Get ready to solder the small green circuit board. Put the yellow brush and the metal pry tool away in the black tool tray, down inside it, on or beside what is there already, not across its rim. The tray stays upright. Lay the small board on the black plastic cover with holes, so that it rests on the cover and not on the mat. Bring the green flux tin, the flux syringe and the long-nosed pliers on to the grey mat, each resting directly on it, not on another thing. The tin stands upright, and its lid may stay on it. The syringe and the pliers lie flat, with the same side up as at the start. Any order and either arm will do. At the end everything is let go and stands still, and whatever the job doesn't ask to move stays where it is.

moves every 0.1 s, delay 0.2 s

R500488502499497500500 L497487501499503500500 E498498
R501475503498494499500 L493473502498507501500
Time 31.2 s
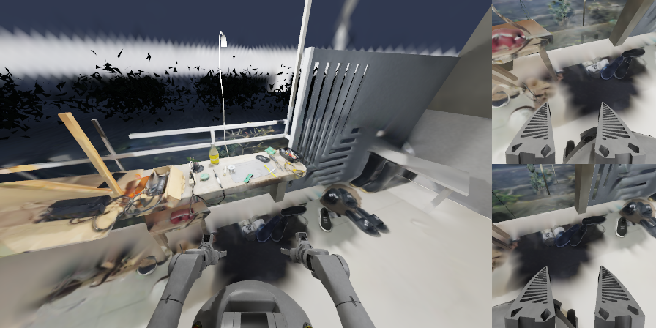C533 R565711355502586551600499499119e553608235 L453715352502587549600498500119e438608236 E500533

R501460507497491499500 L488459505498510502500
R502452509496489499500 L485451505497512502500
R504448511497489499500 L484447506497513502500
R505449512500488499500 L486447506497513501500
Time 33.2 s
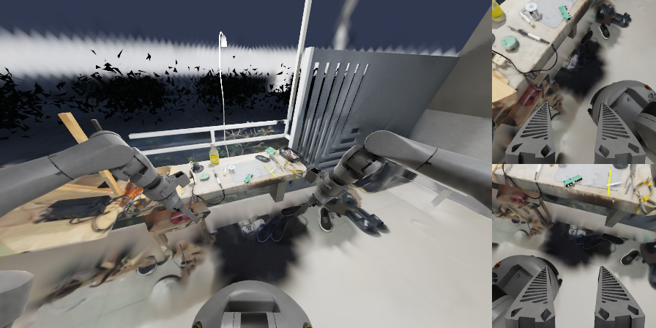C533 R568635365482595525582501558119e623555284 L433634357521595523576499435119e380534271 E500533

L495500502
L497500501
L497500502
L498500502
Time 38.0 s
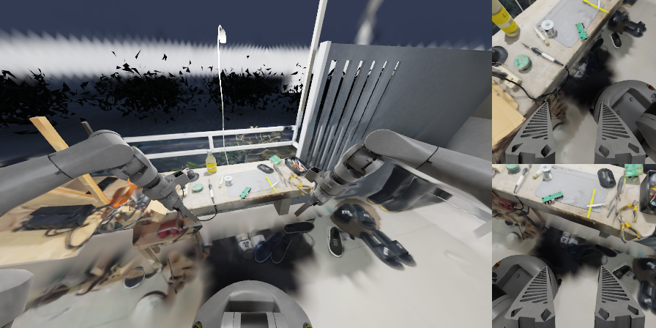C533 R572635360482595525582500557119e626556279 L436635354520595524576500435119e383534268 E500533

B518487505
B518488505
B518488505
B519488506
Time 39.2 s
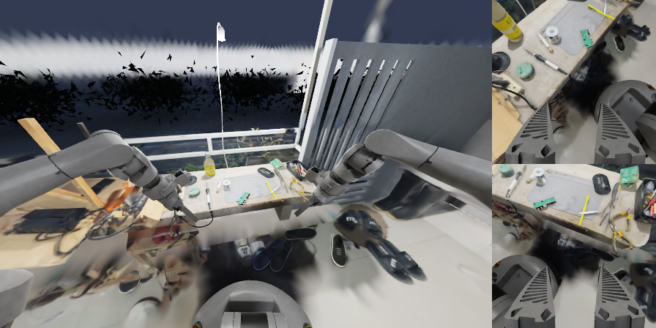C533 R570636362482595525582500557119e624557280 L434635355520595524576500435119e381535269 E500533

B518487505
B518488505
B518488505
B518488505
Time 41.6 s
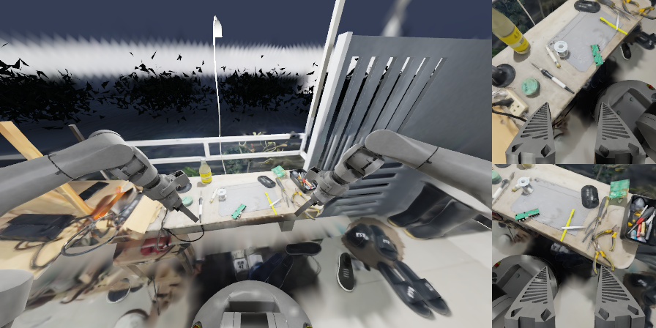C533 R571634362482595525582500557119e625555280 L434634356520595524576500435119e381534270 E500533

B518488505
B518488505
B518487505
B518487506
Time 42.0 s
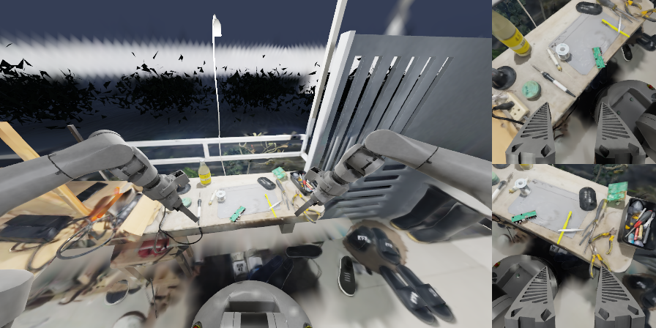C533 R567631360483595525583500556119e621552278 L431630355520595523575500434119e377530270 E500533

B518487506
B518487506
B518488505
B518488505
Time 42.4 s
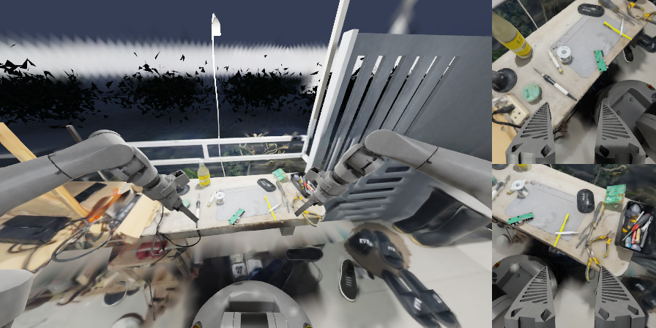C533 R567636359483595525582500557119e620557278 L430636354520595523576500435119e377536268 E500533

B518488505
B518488505
B518488505
B518487505
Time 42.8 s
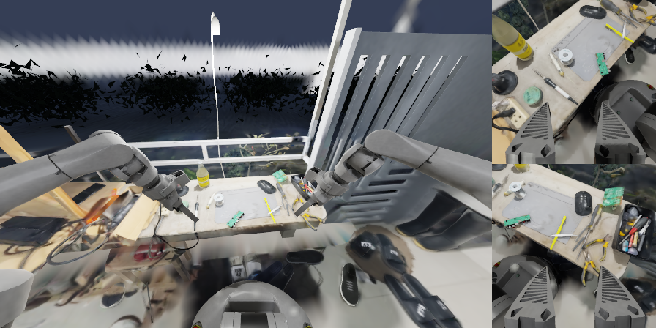C533 R571635360482595525582500557119e625556279 L435635354520595524576500435119e382534268 E500533

B518487505
B518487505
B518487505
B518488506
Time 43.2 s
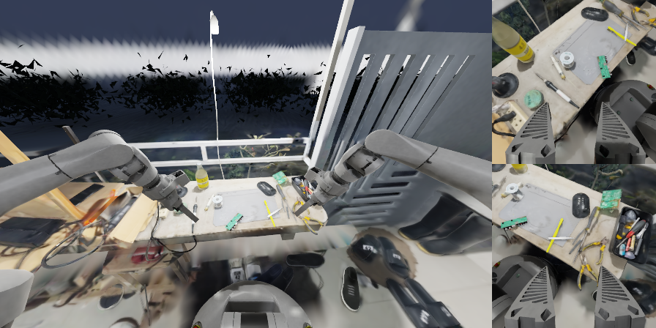C532 R572637362482595525582500557119e626558280 L436637355520595524576500435119e383536269 E500533

B518488506
B518488505
B518488505
B518488505
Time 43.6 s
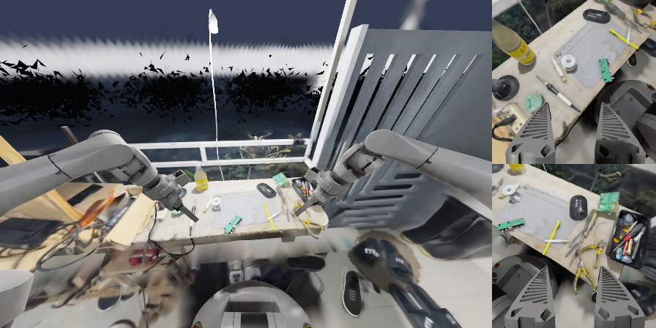C533 R569636359483595525583500556119e622557276 L433636354520595523575500434119e379536269 E500533

B518487505
B518487505
B518487505
B518487506
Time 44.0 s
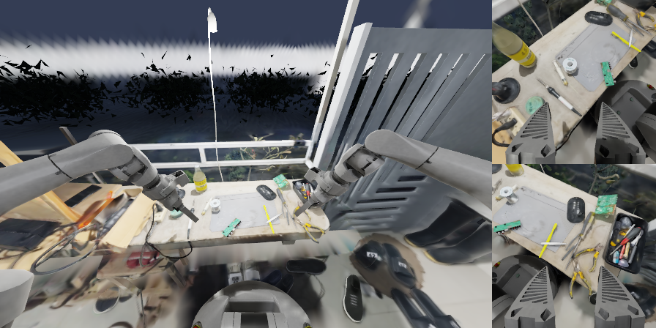C532 R571635362483595525582500557119e624557280 L434635356520595524576500435119e381535271 E500533

B518488506
B483511500
B481513500
B478515499
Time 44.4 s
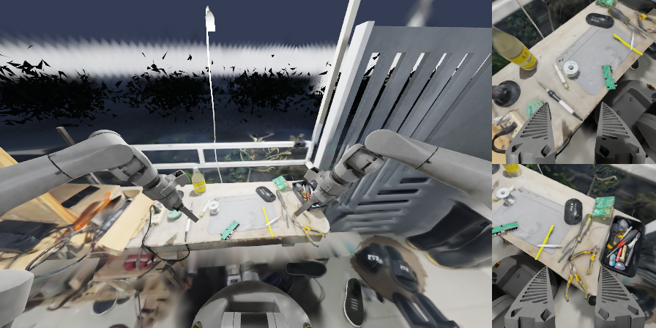C533 R571637361482595525582500557119e625558279 L434637354520595524576500435119e382536267 E500533

B476516499
B475516499
B476516497
B479515498
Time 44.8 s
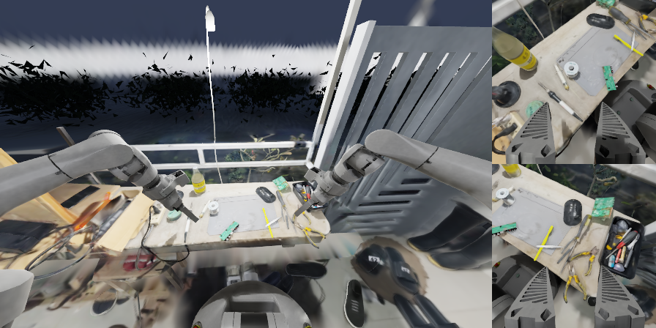C533 R571637360482595525582500557119e625558278 L434637353520595524576500435119e382536267 E500533

B484512499
B491508499
B495504499
hold
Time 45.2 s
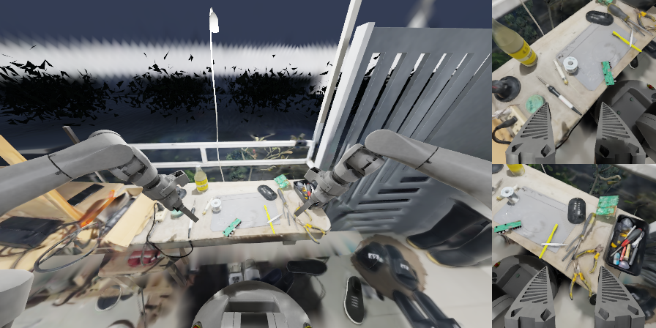C532 R570635361483595525582500557119e624557279 L433635355520595523576500435119e380535270 E500533

hold
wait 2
R493503502500489500490
R485506504500478499490
R478505503499472499484
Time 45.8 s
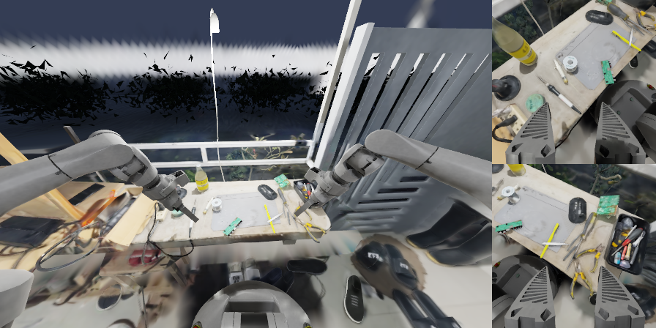C532 R570636362482595525581500558116e624556280 L434635356520595523576500435119e381535270 E500533

R474503506500469500489e498484512
R473500509501467500485e497483513
R474496512502467500490
R476495513502470500484
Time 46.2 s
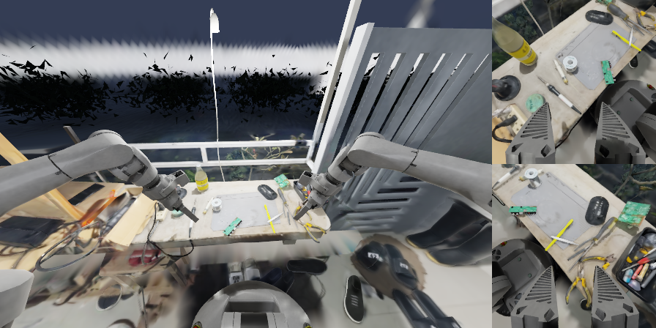C532 R565642362477596516558501581094e623554283 L434635356520595523576500435119e381535270 E500533

R478499511501473500489
R479502509501473500484
R479503508501473500489
R479504506500473500484
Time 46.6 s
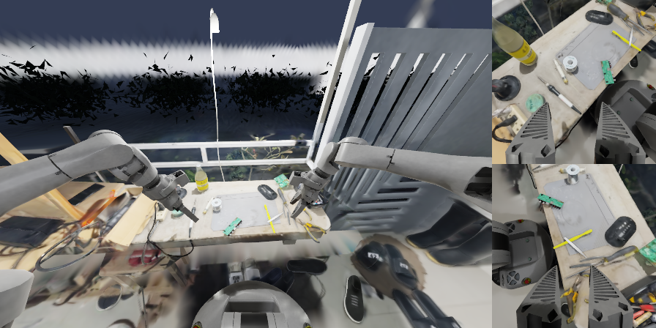C532 R557642365473596506519500598073e619551290 L434635356520595523576500435119e381535270 E500533

R479505506500473500489
R479506506500473500484
R479506505500473499490
R479507505500473499485e470495526
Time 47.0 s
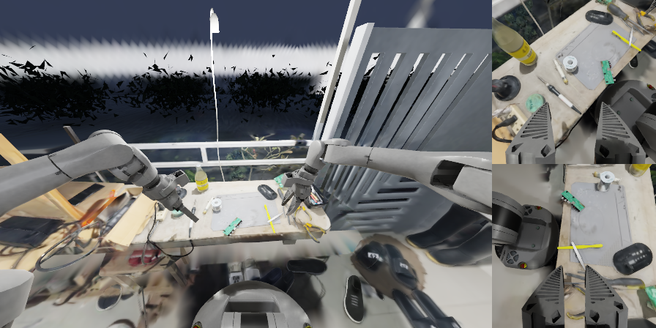C532 R549645367474596495481500598050e612552298 L434635356520595523576500435119e381535270 E500533

R479507505500473500489e467493526
R485498508501484500495
R492496504501494500500
R499499500
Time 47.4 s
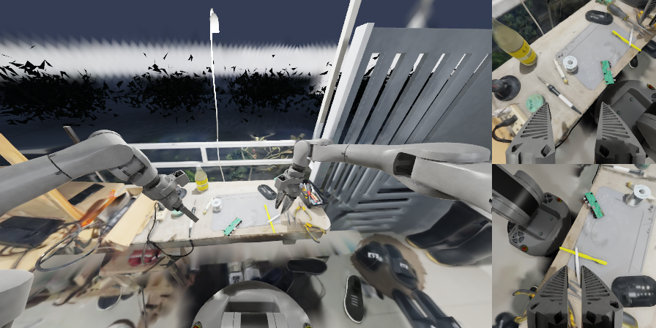C532 R542648370478597486447500585031e601551307 L434635356520595523576500435119e381535270 E500533

hold
hold
hold
R500513500
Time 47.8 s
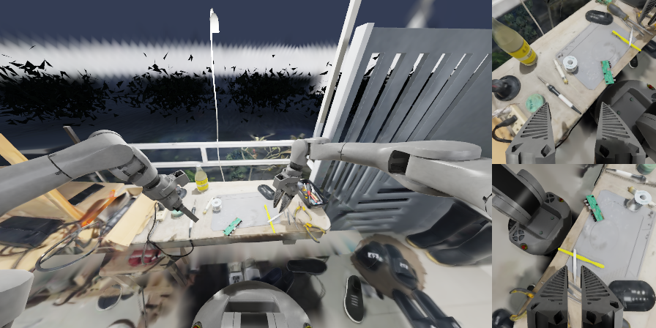C532 R541647370478597486446500584031e600551308 L434635356520595523576500435119e381535270 E500533

R499525501
R497533499
R496534497
R497527497e491504503
R498520497e493499504
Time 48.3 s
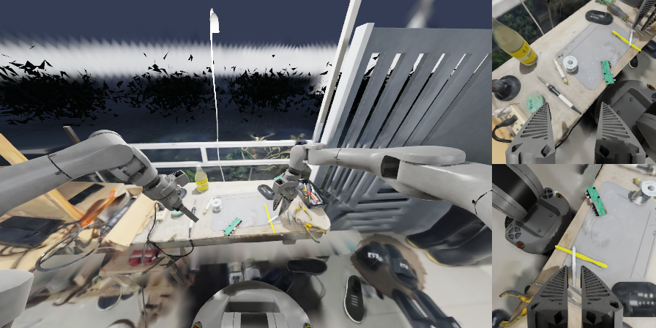C532 R542656371479597487446500584031e597554308 L434635356520595523576500435119e381535270 E500533

R495506504
R495504503
R497503501500501501468
R498503499499501501468
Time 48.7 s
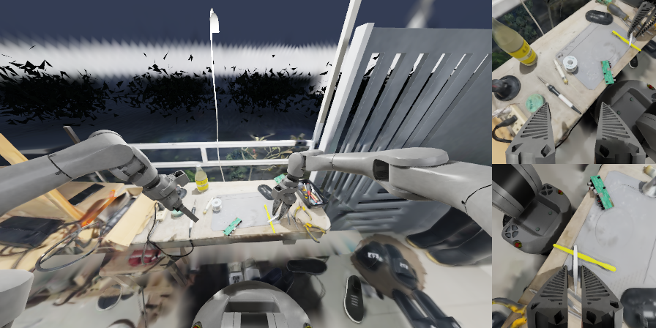C532 R541663370479597486445500584031e595555309 L434635356520595523576500435119e381535270 E500533

R498502498499500501488
R498502498500500500492
R498502498500500500492
R498502498499500501492
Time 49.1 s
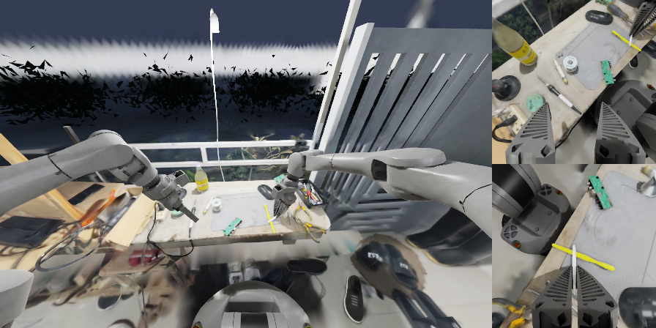C532 R541663371479597486446500584008e594556309 L434635356520595524576500435119e381535270 E500533

R498496498
R498490497
R498479499e508480502
R498471503e510475503
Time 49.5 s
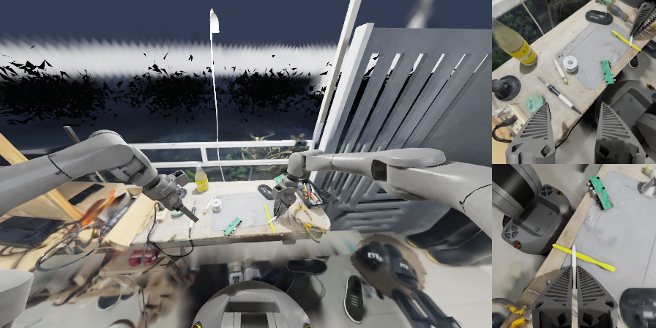C532 R541663370479597485445501584008e595555309 L434635356520595524576500435119e381535270 E500533

R498465508
R500466504
R501480502
R500492502
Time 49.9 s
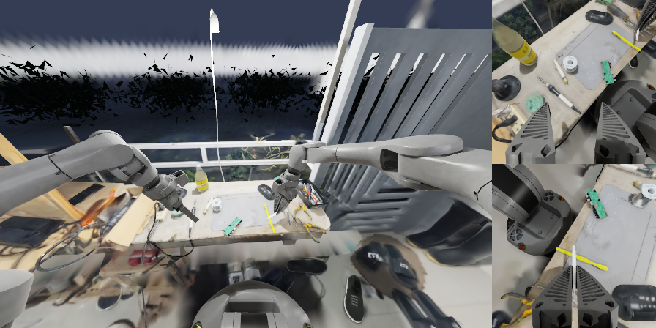C532 R541652370478596485445501584008e597548310 L434635356520595524576500435119e381535270 E500533

R499498501
R499498501
R499498501
R499498501
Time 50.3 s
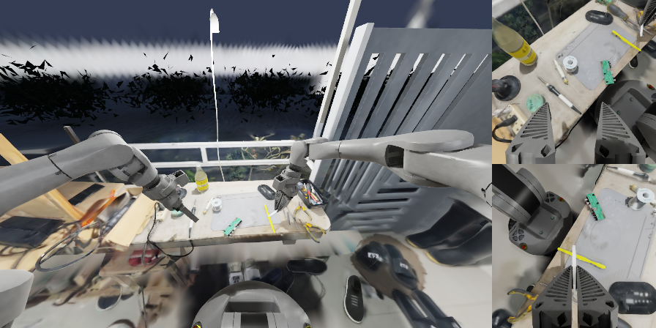C532 R541649370478597485446501584008e599546309 L434635356520595524576500435119e381535270 E500533

R499498501
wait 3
R508495506501509500492
R517490510501518500492
R524487514500524500492
R527486516500525500492
R528487517501526499492
R528488517501526499492e516487490
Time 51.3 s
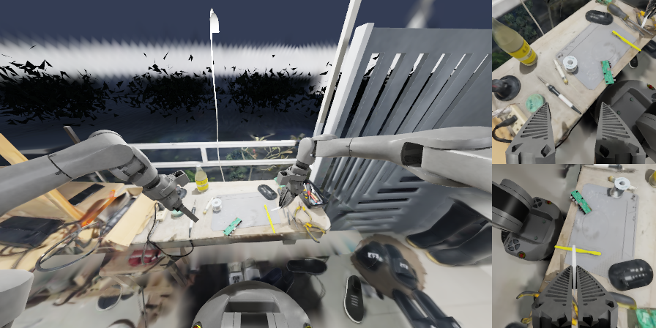C532 R548645374475596491469501595008e605543306 L434635356520595524576500435119e381535270 E500533

R528490517501526500492e513489491
R530491517501525500492
R531495516500525499492
R530496517500526499492
